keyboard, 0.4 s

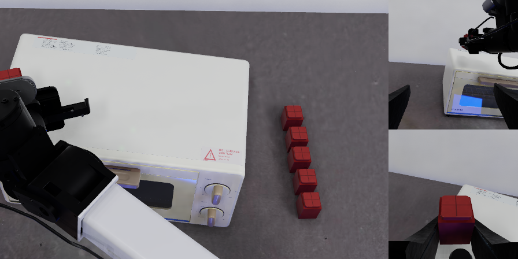R -182 650 479, -29 38 88, 95 -1 32, 31. L -284 648 230, 18 4 98, 97 -20 -17, 93. Camera 921, 7 83 56, 100 -9 0

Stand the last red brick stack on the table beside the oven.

R> x31
